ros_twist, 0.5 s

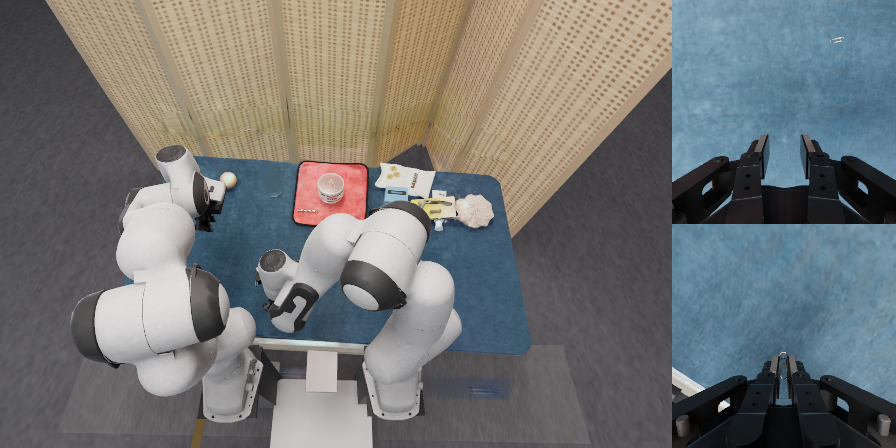R 184 99 40, -5 1 -100, 55 -84 -4, 7. L 393 325 232, 0 -1 -100, -100 6 0, 28. Camera -196 -44 1231, 51 -2 -86, -1 -100 2

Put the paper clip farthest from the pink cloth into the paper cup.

right_twist: {linear: {x: 0.102, y: -0.144, z: 0.093}, angular: {x: 0.00, y: -0.02, z: 0.01}}
right_gripper: {position: 0.000}
left_twist: {linear: {x: 0.000, y: 0.000, z: 0.000}, angular: {x: 0.00, y: 0.00, z: 0.00}}
left_gripper: {position: 0.028}
